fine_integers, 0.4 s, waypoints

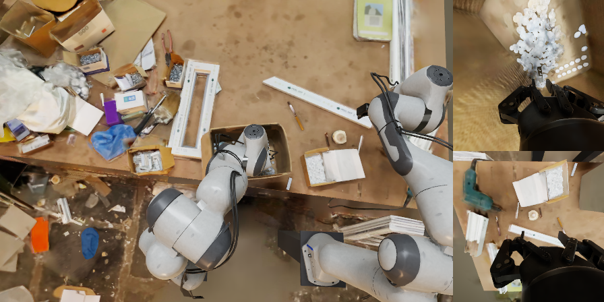R 530 -404 310, 0 0 -100, 8 100 0, 87. L 365 -13 76, -19 -19 -96, 88 -47 -8, 34. Camera 174 135 1285, 20 1 -98, 4 -100 0
52956,-40402,31044,-1267,-31350,-70,8704,36510,-1251,7607,26080,15839,-4037,3394

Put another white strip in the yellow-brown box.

52932,-40403,31047,-1259,-31347,-65,8760,36817,-1361,2037,25759,16436,-4110,3433
